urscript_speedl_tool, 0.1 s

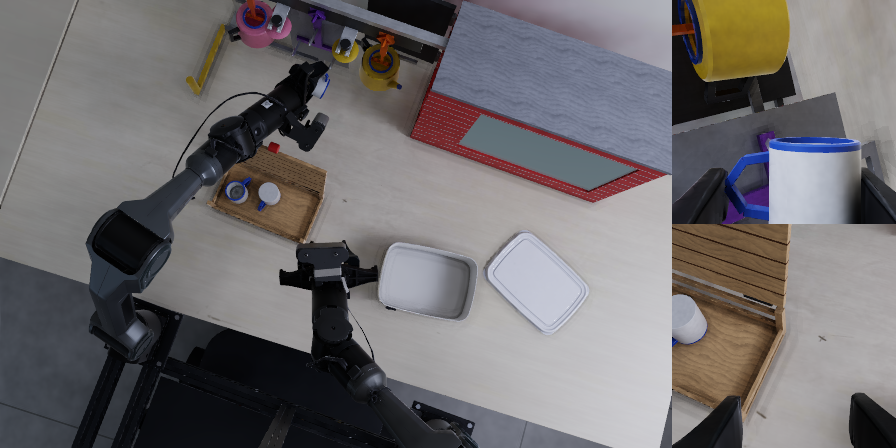R -17 1075 89, -3 72 69, 100 2 3, 51. L -42 1081 399, 58 50 65, -38 87 -33, 59. Camera 1232, 0 99 12, 100 0 0

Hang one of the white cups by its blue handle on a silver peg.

speedl(in_tool([0.000, 0.000, 0.000, 0.00, 0.00, 0.00]), a=5) # right
rq_move(125) # right
speedl(in_tool([-0.005, 0.022, 0.047, 0.00, 0.00, 0.00]), a=5) # left
rq_move(132) # left
